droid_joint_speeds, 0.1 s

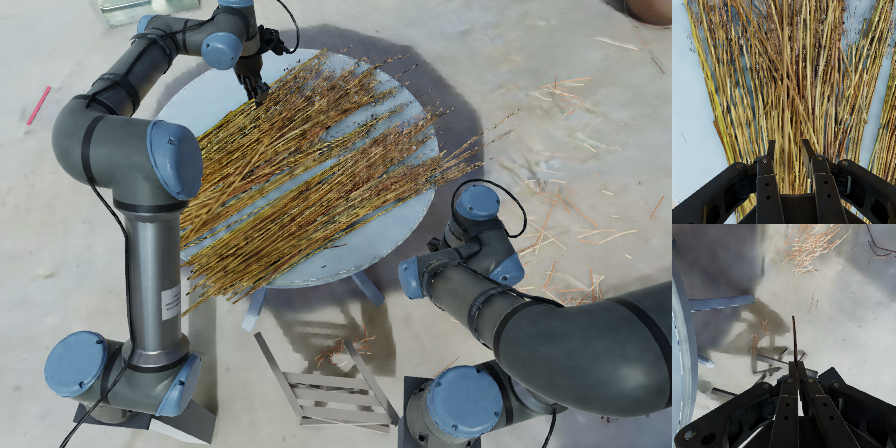R joints -70 -85 -145 -39 90 57, 338 -362 39, 0 0 -100, -60 -80 0, 3. L joints -94 -130 -62 -78 90 39, 747 167 159, 0 0 -100, -69 -72 0, 30. Camera -173 -137 1090, 51 4 -86, 9 -100 0

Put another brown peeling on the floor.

[-0.51, -0.73, -0.34, 1.09, 0.00, -0.42, 1.00, 0.00, 0.00, 0.00, 0.00, 0.00, 0.00, 0.65]
